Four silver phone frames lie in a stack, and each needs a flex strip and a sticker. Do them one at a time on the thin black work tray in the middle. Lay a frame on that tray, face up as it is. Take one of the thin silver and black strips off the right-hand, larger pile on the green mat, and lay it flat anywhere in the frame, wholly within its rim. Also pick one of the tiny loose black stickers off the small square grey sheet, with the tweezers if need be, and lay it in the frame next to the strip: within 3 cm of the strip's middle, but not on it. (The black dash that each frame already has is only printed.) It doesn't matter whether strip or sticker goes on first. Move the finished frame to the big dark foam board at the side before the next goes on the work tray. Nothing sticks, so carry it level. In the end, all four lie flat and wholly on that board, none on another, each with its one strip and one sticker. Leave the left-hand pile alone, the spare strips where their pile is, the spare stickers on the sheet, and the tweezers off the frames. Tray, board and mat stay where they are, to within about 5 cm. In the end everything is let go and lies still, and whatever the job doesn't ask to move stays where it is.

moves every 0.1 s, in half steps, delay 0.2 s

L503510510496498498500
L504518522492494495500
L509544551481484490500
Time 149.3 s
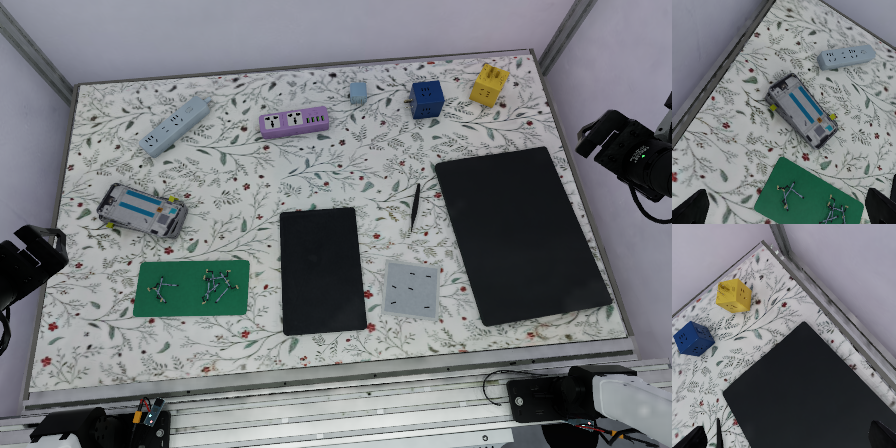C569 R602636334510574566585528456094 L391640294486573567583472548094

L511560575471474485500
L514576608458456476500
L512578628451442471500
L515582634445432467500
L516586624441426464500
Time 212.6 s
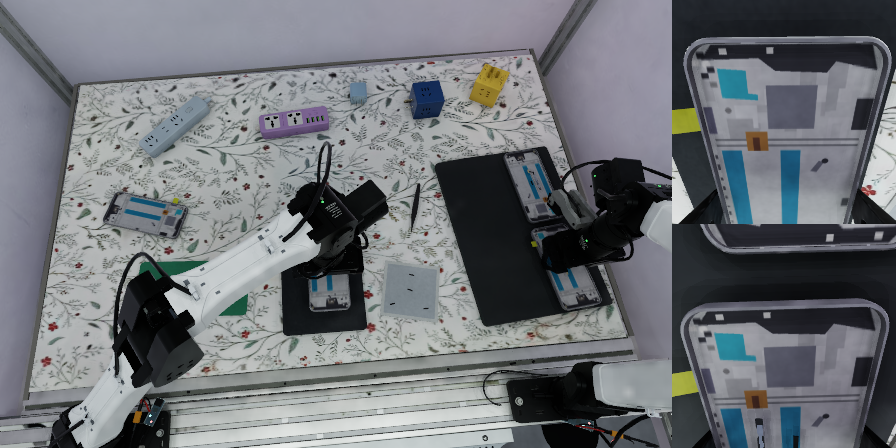C569 R608691304502600496598499519076 L494688300499600499600501508076

R499494514 L502492502
R499494512 L502492502
R499494510 L502490502
R499494508 L502488502
R500496504 L502488500
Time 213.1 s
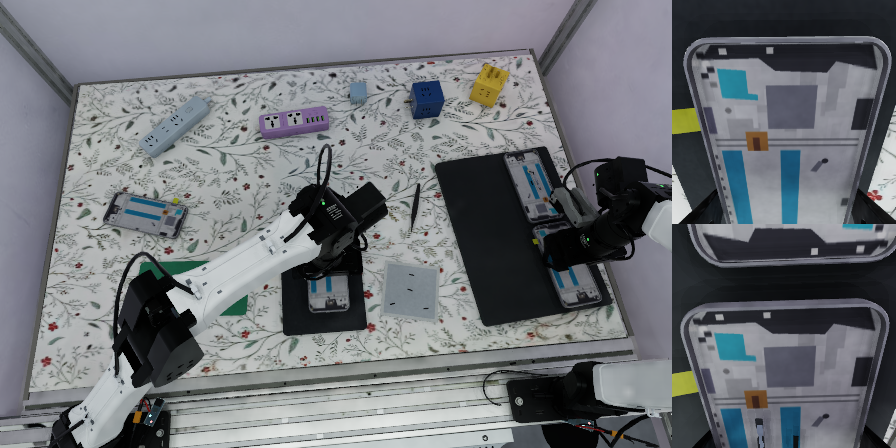C569 R609691306502600498598499518076 L494689299499600499600502508076

L502488500
L502490500
L500496500
hold
hold
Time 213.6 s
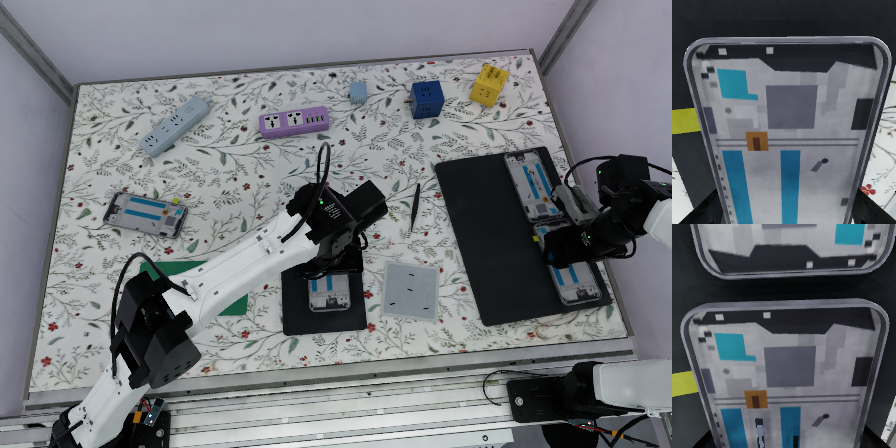C569 R609691306501600499598499518076 L494687300500600500600500508076

hold
R500506500 L500508500
R500512500 L500512500
R500520500 L500518500498502502490
R500524500 L500522500
R500526498 L500526500
R499528494 L500530500
R497526488 L500534498
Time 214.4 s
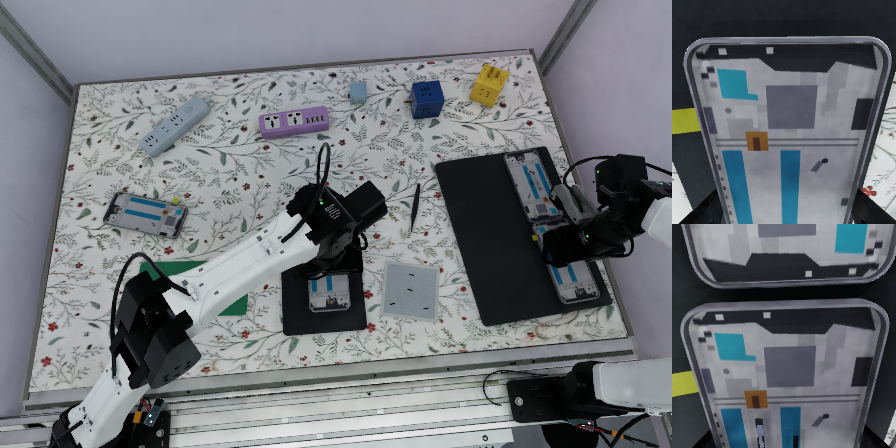C569 R609692308501600500598499518076 L494688300500600500600500508076

R497522486 L502532500
R497518486498500500519 L502532500
R498516484496500500519 L502532500
R498514482496500500515 L502532500
R497508486 L502530500
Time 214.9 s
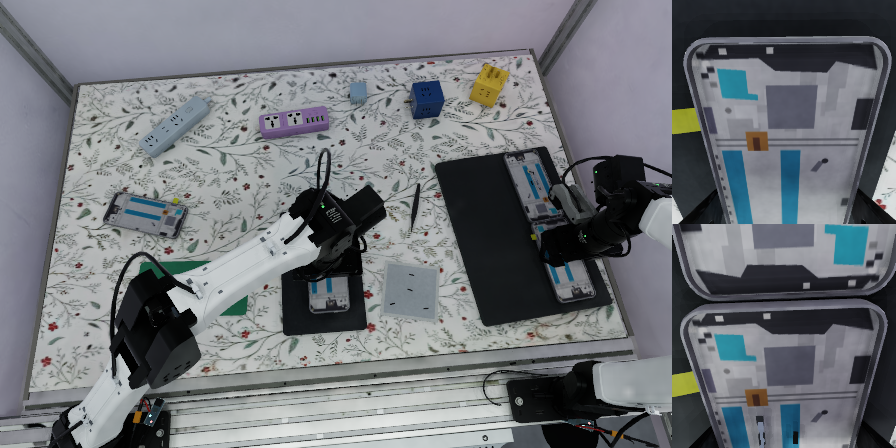C569 R609694308501600501598499518093 L494692299499600499600501508076

R497490488 L502526500
R497472488 L500522500
R497460488 L502516500500502500519
R497448494 L500514500500502502519
R474442498502494498500 L500512498498502502516
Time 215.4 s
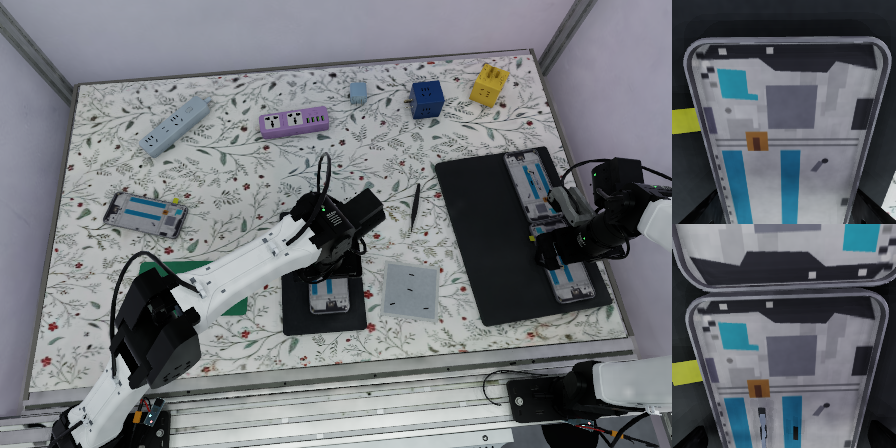C569 R609693306501600498598500518094 L494694300500600500600500508077

R452444493502488498500 L500508500
R409460485500472500500 L502490502500502498500
R375472482500458500500 L506476503502502496500
R351480480500442500460 L508460505507502493500
R343484479502434500460 L510446505507500491500
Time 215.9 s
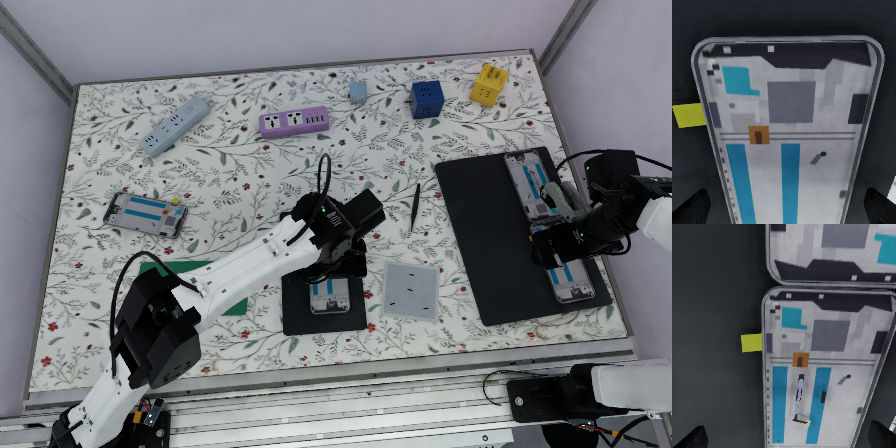C569 R598687306501600499595499531094 L494695300500600500600500507093

R341484481502426500460 L501442506507500491500
R341486485502422500465 L491446505505500492500
R341492487500420500471 L460462500502492496500
R341498483498416498487 L428478495498486502500
R347498481498420498500 L386492497496472504500
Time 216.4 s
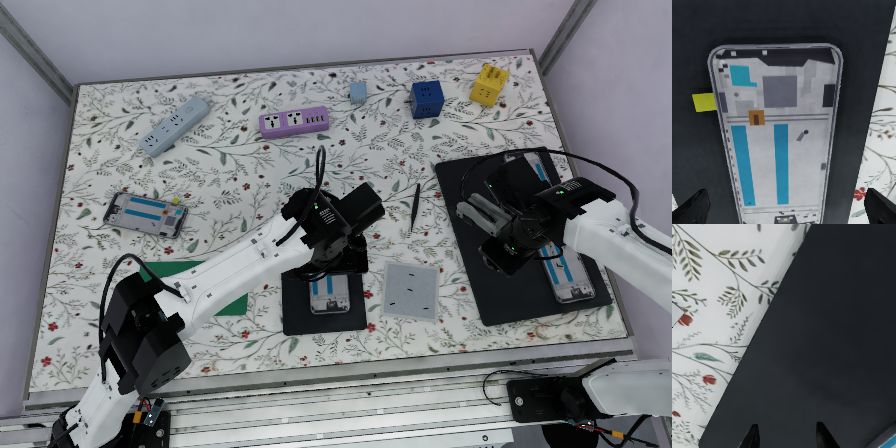C569 R566685303501600501568499573020 L494687300505600504600495507093

R353496480500426498500 L364492511498458502500
R381508483500440500500 L350494516498444500460
R407522483498452498500 L348494516500438500460
R449540487498466498500 L354496512500440500460
R470550495500478498500 L359500509500442500460
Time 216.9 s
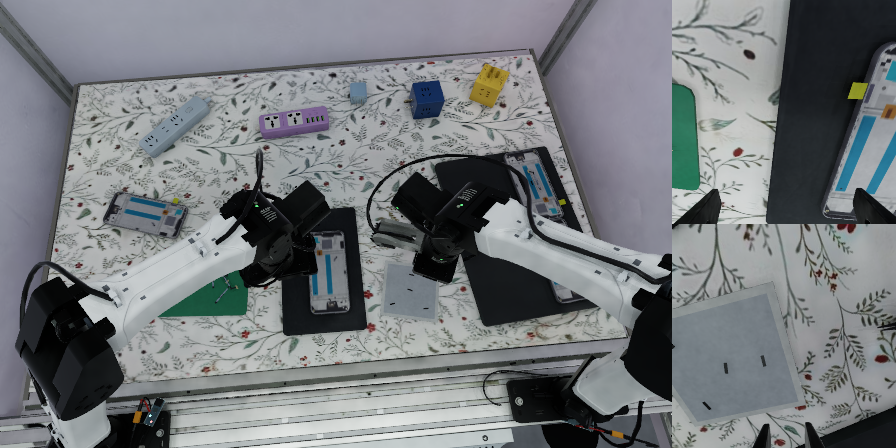C569 R540686301501600501532499595020 L471685297500600500597500525067

R484542498502486502500 L381516509500452500464
R490536495502490502500 L403530509500460500482
R497526492500494500500 L443548509500474500500
R497518492 L471560509500482500500
R499512492 L489552509500488500500
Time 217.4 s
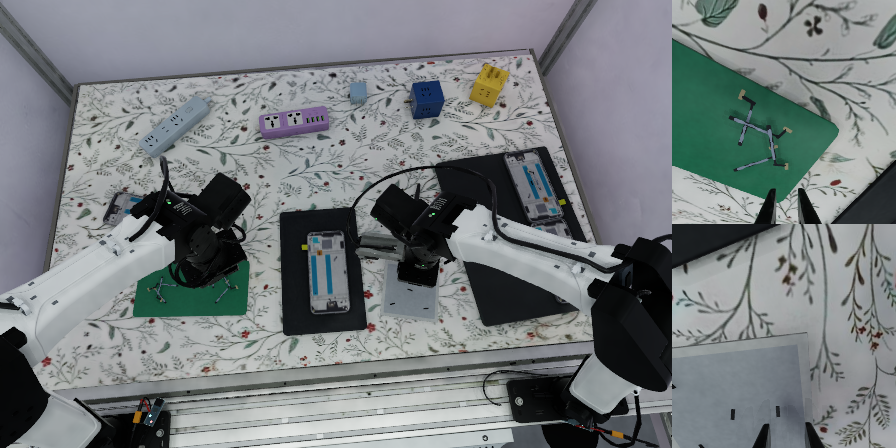C569 R535694301501600501522499598020 L444687297500600499584501554013

R501510490 L495544512500492500500
R501510488 L495534510498492502500
R501510486498494498500 L493530507496492502500
R503508488 L490528503494492503500
R501506492 L488528499494492503500
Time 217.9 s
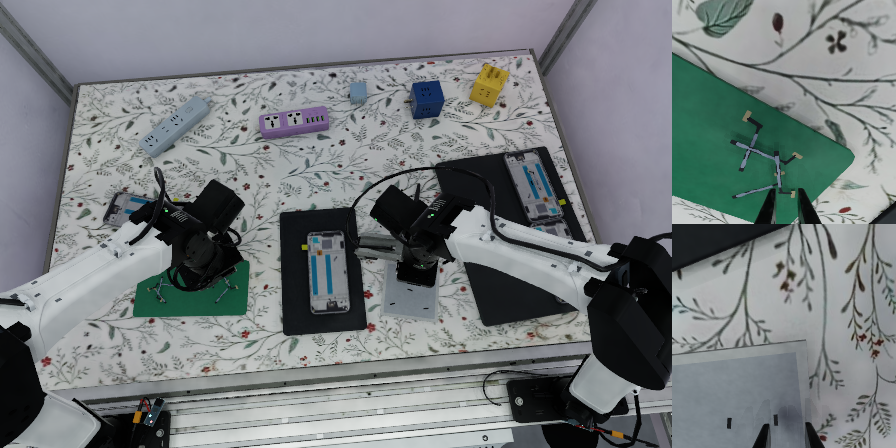C569 R534694301501600501522499598020 L445690298501600502584498555013

R499502494 L486528497491492505500
L486528497491492505500
L488524499493494505500
L492516499496496504500
L498504500
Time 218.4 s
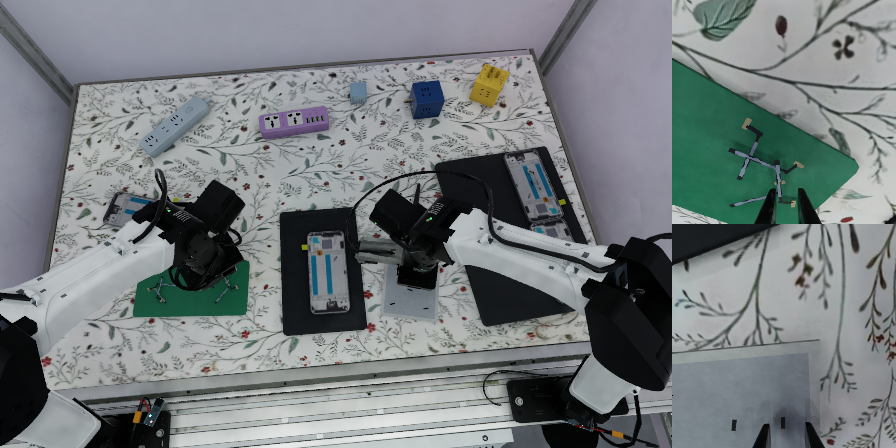C569 R535695300501600500520499598020 L444693298500600500582500557013

hold
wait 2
R500506498498502498500 L496506502498500502500
R500512496 L494512501
R502518496496502496500 L492518499494500503500
R505520494497502494500 L492520497494502503500
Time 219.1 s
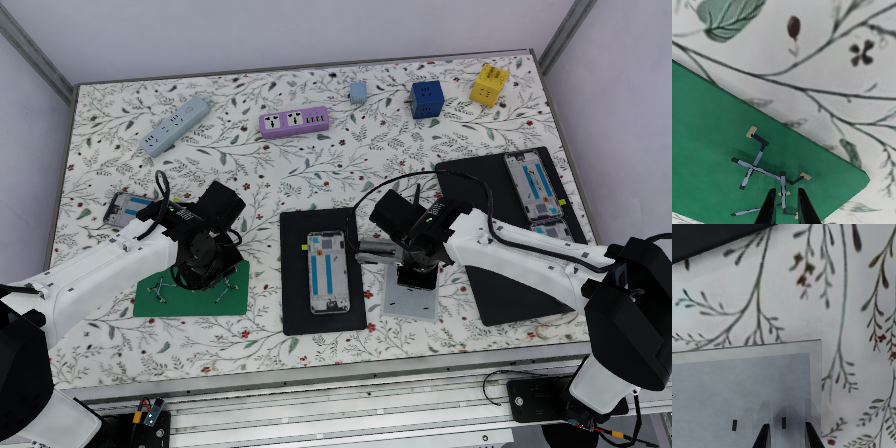C569 R535696300502600500520500598020 L443695298499600498582501558013

R504520496495502493500 L494522495494502503500
R507522495495502493500 L497522494491502505500
R509530493493502491500 L495528491489502505500
R511540491491502489500 L493534489489502507500
R511538491491502489500 L493534489489502507500
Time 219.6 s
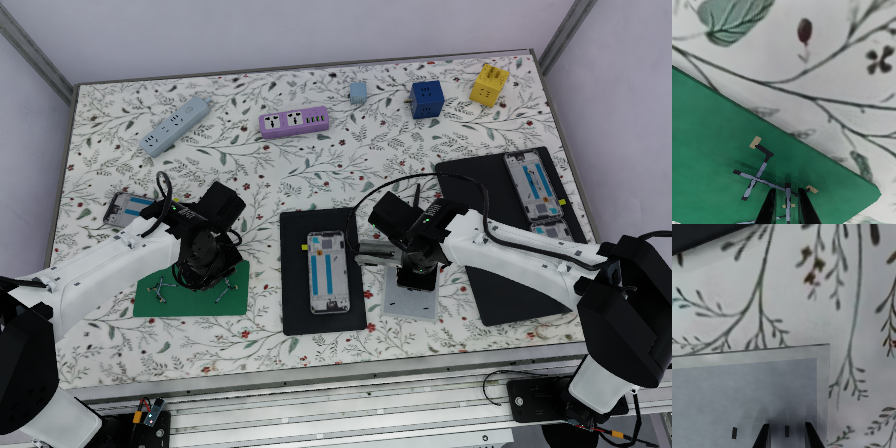C569 R535697299503600499520500598020 L442696298498600497581503558013

R511538491491502489500 L493534489489502505500
R513540489491502489481 L493534489489502505487
R513540489491502489481 L493536489489502505487
R509526491495502493490 L499524494494502501494
R505512490496502498500 L500512498500502500500
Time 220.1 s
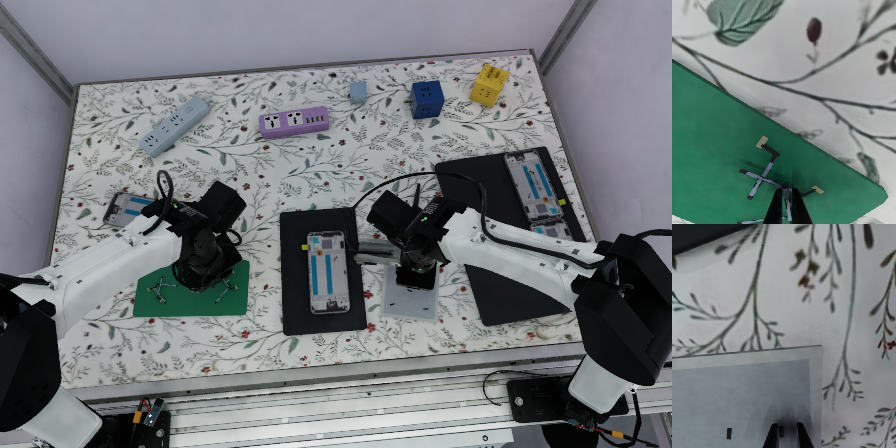C569 R535697300504600500520500598001 L442696298497600495581506558002

R505504492498502500505 L500504498500502500504
R505494492500502502505 L500496498
R503476494502502504505 L502478498498504500500
R500460496502502504505 L504462500500506500500
R511458487502522504500 L528444505500514498500
R520456480502542504500 L549428509502522498500
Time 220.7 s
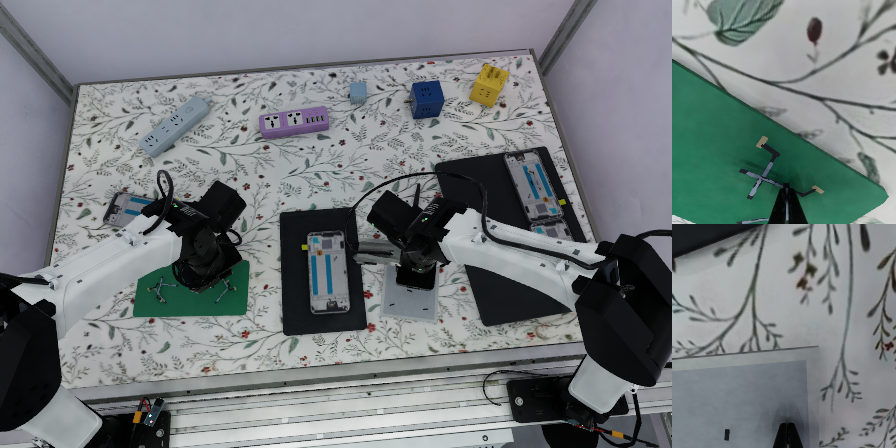C569 R535697300503600500520500598002 L442696298497600494581506558002

R529456473504576504500 L597436517505536494500
R535462467504604502500 L631460512502550496500
R537468467502622502500 L656486509498560500500
R537470467502632502500 L664498508498566500500
R537470467504638502500 L660494509500564500500
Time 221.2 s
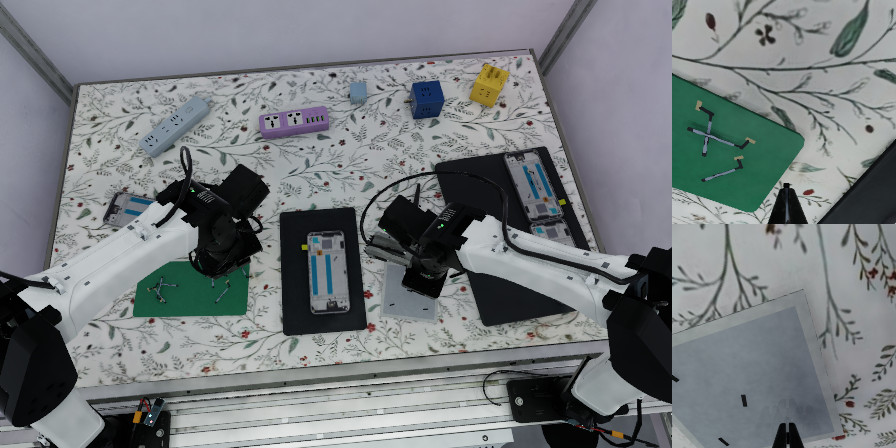C569 R540693295503600499554499584002 L459687303499600499590502543002

R537470467504640502500 L652488510500560498500
R535472471504626502500 L618496503500546500500
R533474473504610502500 L585512496498534502500
R522478482502576500500 L538522483495522506500
R515482489502550500500 L515522487496514504500
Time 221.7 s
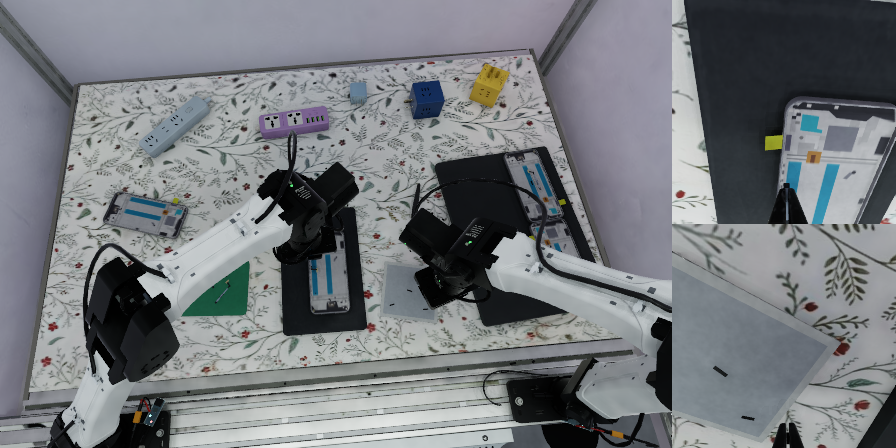C569 R547690289502600499596498528002 L488690307501600501599499514002

R506484499502528500500 L507508491498510502500
R504486498502518500500 L509498491500510500500
R504486498502512500500 L509496491500510498500
R506486499502510500500 L509496491500508498500
R504486500504506500500 L509496491500508500500
